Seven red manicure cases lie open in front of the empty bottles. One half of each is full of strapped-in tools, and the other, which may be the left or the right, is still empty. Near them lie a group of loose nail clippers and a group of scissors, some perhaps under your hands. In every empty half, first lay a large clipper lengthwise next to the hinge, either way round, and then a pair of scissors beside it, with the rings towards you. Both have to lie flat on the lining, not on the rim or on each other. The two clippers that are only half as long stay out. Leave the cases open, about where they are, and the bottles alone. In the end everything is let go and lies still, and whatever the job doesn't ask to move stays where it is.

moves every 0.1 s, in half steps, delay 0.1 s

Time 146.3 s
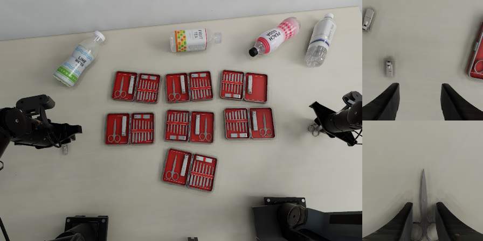C576 R614673287515598513562501422025 L410649272499600505598500520042

R506506506
R506506506
R504506504
R504506504
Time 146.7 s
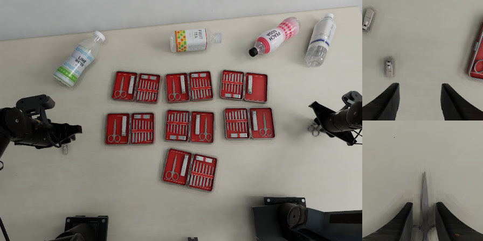C576 R615674287515598514563502422025 L410649272499600505598500520042

R504508502
R504508502500498500481
R504506502500498500481
R500500500
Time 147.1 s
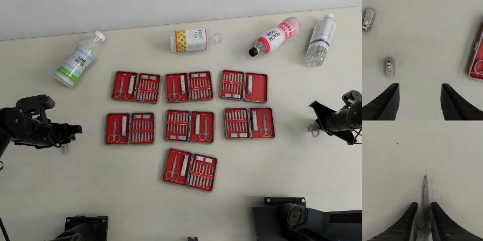C576 R615674288515598515563502422006 L410649272499600505598500520042

R500500500500500500508
R500500500500500500509
R500500500500500500506
hold
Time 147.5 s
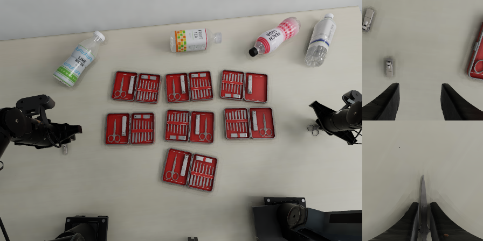C576 R615674288515598515563502422013 L410649272499600505598500520042

hold
R500502500
R500504500
R500504500
R500506500
R500506500500500500493
R500504500500500500493
R498504500
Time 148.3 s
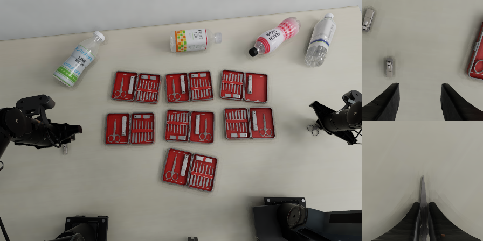C576 R615674288516598515563502422006 L410649272499600505598500520042

R498506498
R498504498
R498504498
R498504498
R498504498
R498504498
R498504498
R498504498
R498504498
R498504498
R498504498
R500488496498500500495
R500472496498500500495
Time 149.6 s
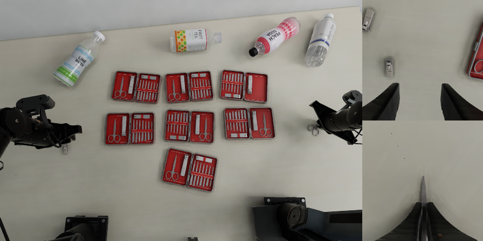C576 R615674288516598516563502422005 L410649272499600505598500520042

R486452505498490502500
R473432518498480502500
R457428535500472500500
R445434544502470500496
